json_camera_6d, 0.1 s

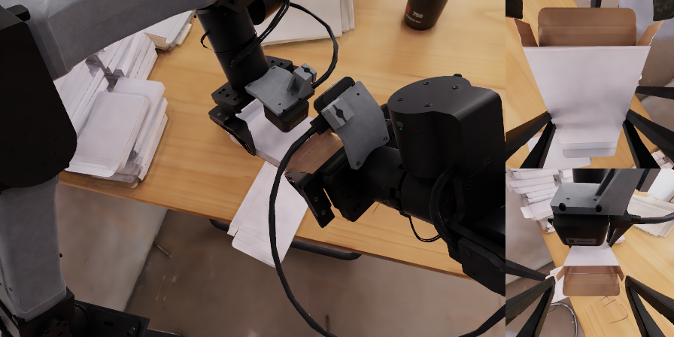R 86 -18 452, -49 -24 84, 73 -63 24, 98. L 29 -59 530, 36 70 62, -74 62 -26, 86. Camera 558, -10 -46 -88
{"right": {"position": [0.086, -0.018, 0.452], "rotation": [-0.475, -0.734, -0.486, 0.734, -0.634, 0.241], "gripper": 0.098}, "left": {"position": [0.029, -0.059, 0.530], "rotation": [0.561, 0.368, -0.742, -0.743, 0.618, -0.256], "gripper": 0.086}}

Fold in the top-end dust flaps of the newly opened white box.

{"right": {"position": [0.084, -0.023, 0.451], "rotation": [-0.469, -0.725, -0.504, 0.734, -0.637, 0.234], "gripper": 0.098}, "left": {"position": [0.029, -0.059, 0.530], "rotation": [0.561, 0.368, -0.742, -0.743, 0.618, -0.256], "gripper": 0.083}}
